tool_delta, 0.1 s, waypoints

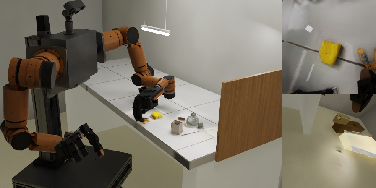R -207 735 1211, 72 64 -27, 35 0 94, 150, tips -94 -46 167, -184 -207 115, -160 -231 111, -37 -90 42, -19 -109 34. L 16 809 1844, 2 100 4, 0 4 -100, 87, tips -97 65 156, -129 156 153, -104 176 151, -37 91 43, -18 109 35. Camera 854, 0 34 94, 100 0 0

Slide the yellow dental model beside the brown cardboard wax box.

Ri500500501m500500500r500500499l500500500 L500500502500500500499t500499500i501499500m501499500r500500499l500500499
